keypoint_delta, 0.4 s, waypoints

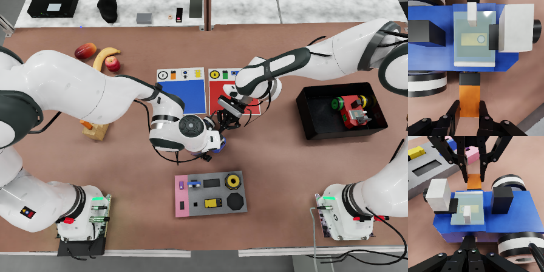R 62 893 364, -45 70 -54, -76 1 65, 1. L -38 891 256, 2 100 6, 76 2 -66, 29. Camera 936, -2 93 36, 100 2 0

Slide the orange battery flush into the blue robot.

R500500500497500503503500497 L502504500479499512523501475
